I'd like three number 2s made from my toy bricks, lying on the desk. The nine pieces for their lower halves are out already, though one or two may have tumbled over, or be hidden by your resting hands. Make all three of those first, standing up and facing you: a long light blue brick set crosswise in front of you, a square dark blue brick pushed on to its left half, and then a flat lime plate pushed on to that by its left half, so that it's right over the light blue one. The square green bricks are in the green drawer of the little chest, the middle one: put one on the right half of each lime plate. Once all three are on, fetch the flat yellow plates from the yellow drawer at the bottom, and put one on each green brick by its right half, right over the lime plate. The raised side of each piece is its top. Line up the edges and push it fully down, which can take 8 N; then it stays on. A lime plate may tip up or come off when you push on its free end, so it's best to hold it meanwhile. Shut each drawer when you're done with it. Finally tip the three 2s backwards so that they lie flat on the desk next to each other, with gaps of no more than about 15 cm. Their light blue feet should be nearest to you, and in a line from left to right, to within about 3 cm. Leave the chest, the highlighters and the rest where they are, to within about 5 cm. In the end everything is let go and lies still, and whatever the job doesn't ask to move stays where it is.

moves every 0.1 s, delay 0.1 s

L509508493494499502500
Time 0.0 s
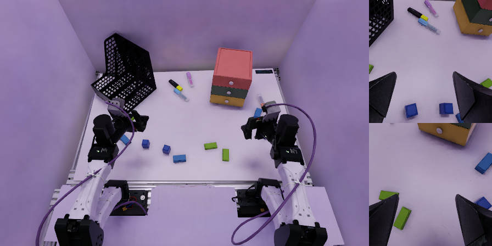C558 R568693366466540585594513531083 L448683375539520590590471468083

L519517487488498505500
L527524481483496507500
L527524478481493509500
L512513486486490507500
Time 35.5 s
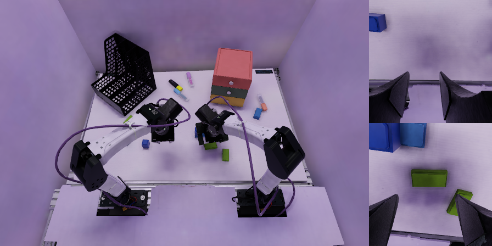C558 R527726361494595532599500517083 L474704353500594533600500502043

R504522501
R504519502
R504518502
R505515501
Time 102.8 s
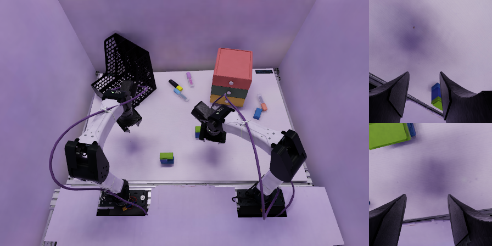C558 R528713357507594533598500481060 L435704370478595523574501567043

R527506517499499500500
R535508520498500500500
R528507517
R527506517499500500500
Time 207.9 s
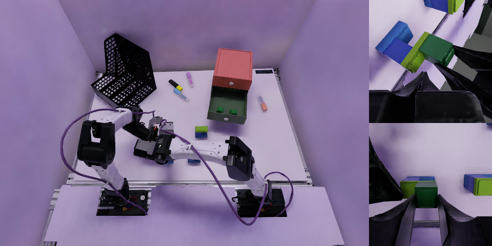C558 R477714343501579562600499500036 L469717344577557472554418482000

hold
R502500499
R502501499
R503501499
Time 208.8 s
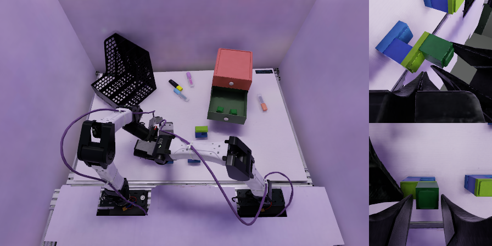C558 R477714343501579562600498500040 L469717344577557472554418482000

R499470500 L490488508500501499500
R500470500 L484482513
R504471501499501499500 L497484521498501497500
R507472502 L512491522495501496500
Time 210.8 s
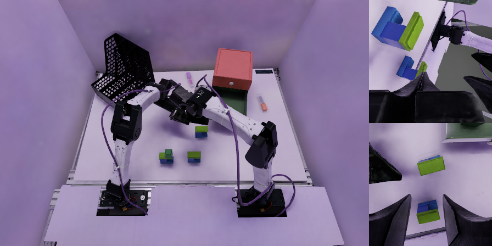C558 R513694374516585551597495477045 L503711380587538470536407488000

R532479523498503506500 L522516500496500497500
R531476523498503507500 L519520497496500498500
R527474522499502507500 L515521496496500500500
R526474521499502507500 L510518496496500500500
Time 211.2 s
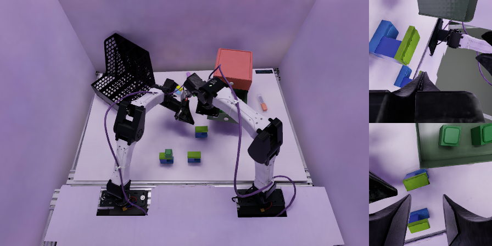C558 R525693382519587546596495471045 L508712380588536470533407488000

R523480518498502505500 L507514498496500500500
R520485515497501504500 L504513499497500500500
R516491513497501504500 L503513498496500500500
R512496510496500503500 L502513497496500500500
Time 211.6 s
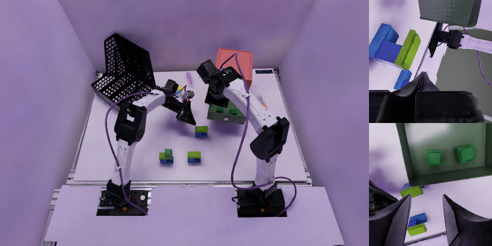C558 R534687389518587546594498467045 L510713380589535470533406488000

R508497508496500503500 L502513497496500501500
R505495508498500503500 L502512496496500501500
R503495506498500504500 L502508497
R503498504499500504500 L501503498
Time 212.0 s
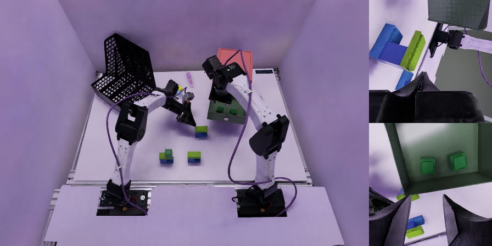C558 R538687392519588543594497465045 L510716380589535469534406491000

R501500504499500504500
R500502504499500504500 L500498501
R499504504499500503500
R498504504500499503500
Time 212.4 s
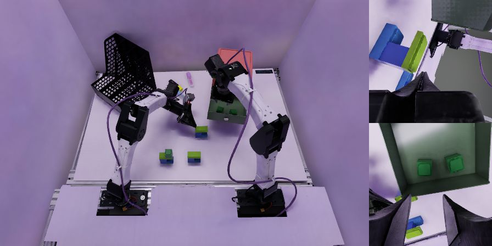C558 R540688393519589542594497465045 L511717379588535469534406492000

R497503503500499503500
R496503503500499503500
R496499503500500504500
R496499503500500504500
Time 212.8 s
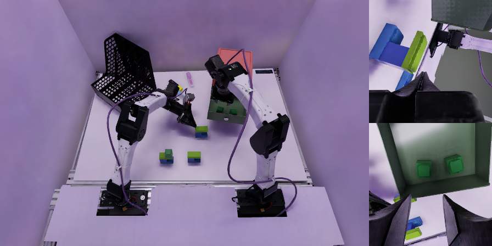C558 R540689393519589542594496465045 L511717379588535469534406492000

R496499502500500504500
R497499502500500503500
R497499502
R498498502
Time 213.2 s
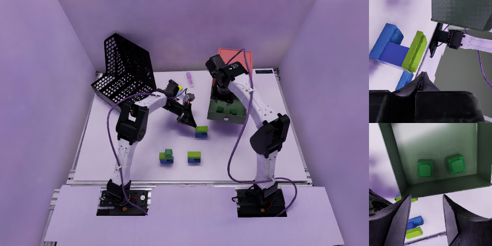C558 R539689393517589541594498465045 L511717379588535469534406492000

R498498502
R499498502
R499498502
hold
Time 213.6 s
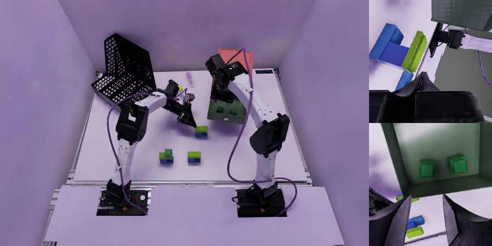C558 R539689394516590541594499466045 L511717379588535469534406492000

hold
hold
hold
hold
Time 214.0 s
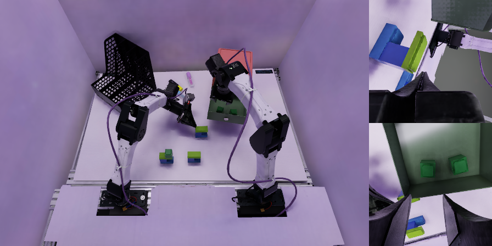C558 R539688394516589542594500466045 L511717379588535469534406492000

R502507500500501500508 L501502499
R502513501500501500508 L502505498
R502519502500501500506 L502505498
R503522501 L502505498
R503518503 L501505498
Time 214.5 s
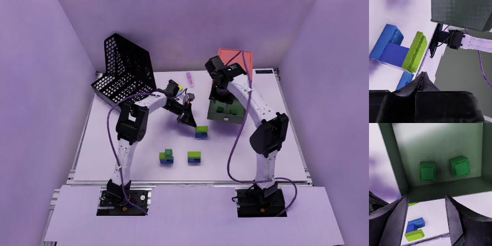C558 R539693395517590540594498465053 L511717380589534469533406491000

R503516503 L501505497
R503513503503500501500 L501505497
R503513503503500502500 L501505497
R502511503504499502500 L501504497
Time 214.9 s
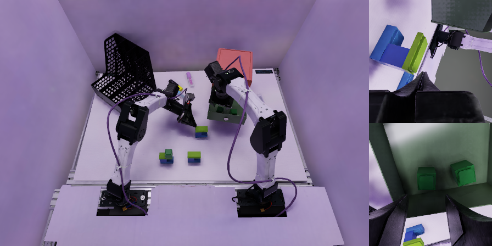C558 R540701396518590539593497464053 L511717380589534469533406491000

R502509503504499502500 L501502498
R502503501504499502500
R501500500504499502500
R502499500503499502500
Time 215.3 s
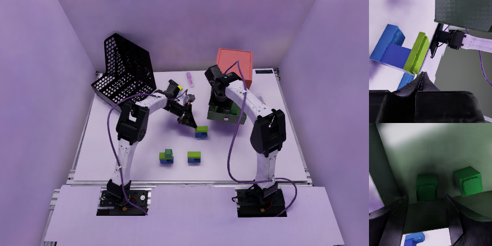C558 R540706397518590539593497464053 L511718379589534469534406492000

R502500498503499501500
R503497497
R503499497
R503499497
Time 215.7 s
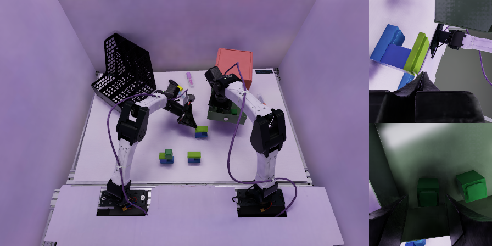C558 R540708398517590540593498464053 L511718379589534469533406492000

R503501497
R503500497
R503497496
R503494496
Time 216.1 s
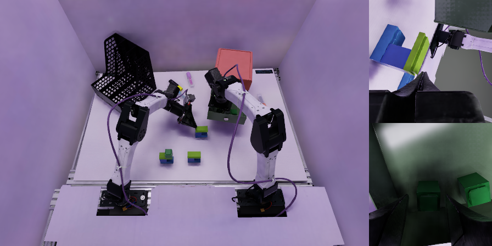C558 R540711398517590540593498464053 L511718379589534469533406492000

R503494496
R504493495
R504493495
R504493495
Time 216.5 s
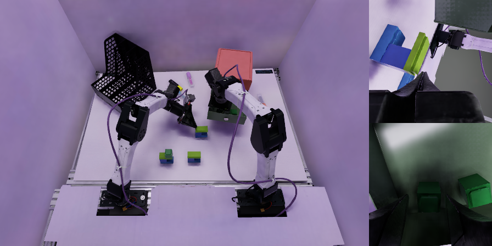C558 R540711398517590541593498464053 L511718379589534469533406492000

R502493497
R500496499
hold
R499503500
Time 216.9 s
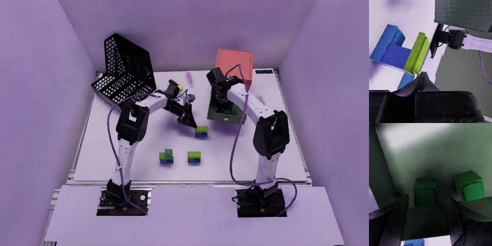C558 R541708397516589543594500465053 L511718379589534469533406492000

R499503500
R500504500
R500503500
R500503500
R500503500
R500503500
R500503500
R500503500
R500503500
R500503500
R500503500
R500503500
R500503500
R500503500
R500502500
R500502500
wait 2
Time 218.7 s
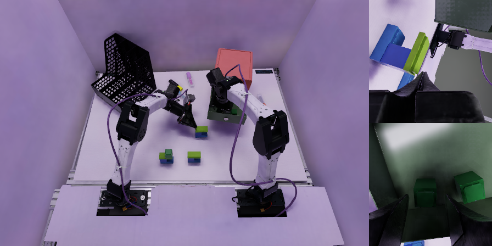C558 R541709398517589542594499465053 L511718379588534469534406492000

hold
hold
R500500500500500500465
R500500500500500500465
R500500500500500500473
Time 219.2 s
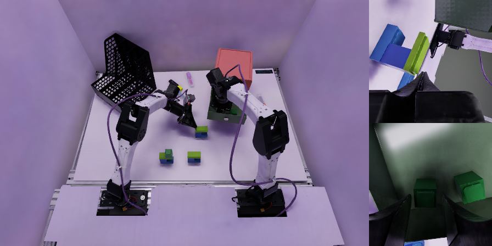C558 R541709398517589542594499465037 L511718379588534469534406492000

R500500500500500500488
R500500499500500500488
R500500499500500500488
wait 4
R499495498
R499491498
R498485496
R498479495
R497472495
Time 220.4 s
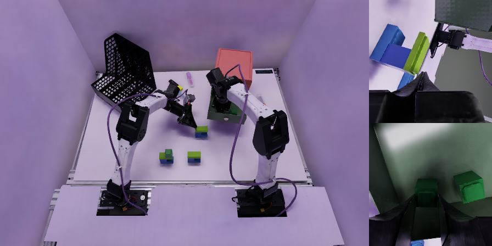C558 R541709397517589542594499465030 L511718379588534469534406492000

R496468496
R495467495
R496469492
R496469491
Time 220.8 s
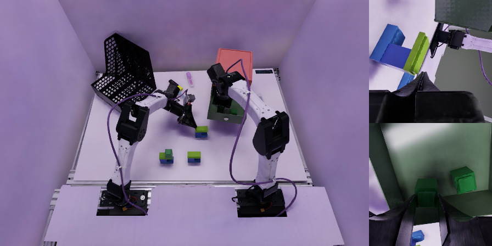C558 R541702397517589542594499465030 L511718379588534469534406492000

R496469491
R496468491
R496469490
R495465487
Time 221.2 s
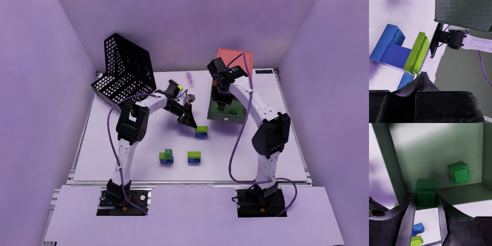C558 R540694396516589543594500466030 L511718379588534469534406492000

R493462485
R489462483506499498490
R487466480512496495490
R483474476517493493490
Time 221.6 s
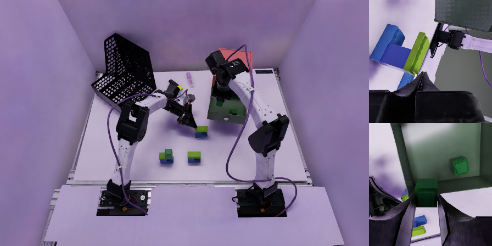C558 R537685395515588545595500468030 L511718379588534469534406492000

R481471476524492493490
R476473480528490497490
R472479484528490500490
R477483492523492501490
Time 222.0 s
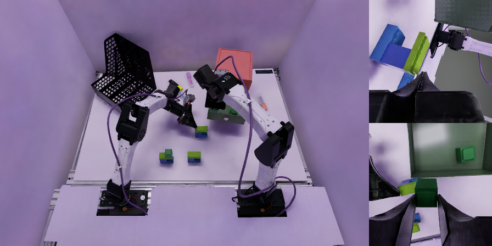C558 R530685384515581556598496480030 L511718379588534469534406492000

R481498499514492503490
R485510502506491504490
R491512502502491504490
R491514499496490505490
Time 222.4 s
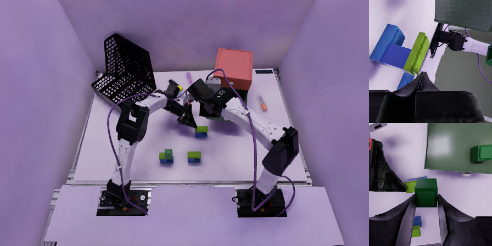C558 R524691380509577563599496490030 L511718379588534469534406492000

R489512499491489507490
R490515499487489507490
R491521497485489505490
R490520497487491503490
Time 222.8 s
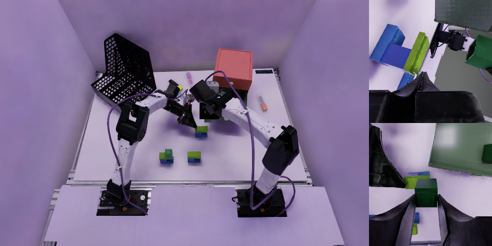C558 R523697380502583555600499499030 L511718379588534469534406492000

R491517496492493503490
R493511496496496503490
R495508497499497503490
R496507500
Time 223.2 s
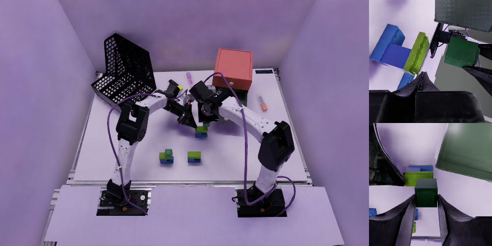C558 R521704378498589546600500505030 L511718379588534469534406492000

R496503502502499502490
R496501503503500502490
R496502503503500502490
R497504502503500502490
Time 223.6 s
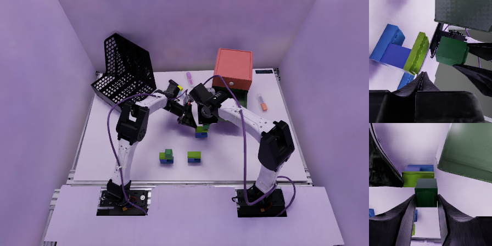C558 R521708378497589545600500506030 L511718379588534469534406492000

R497503502503500502490
R497499503503500502490
R496494503503500502490
R496492503503500502490
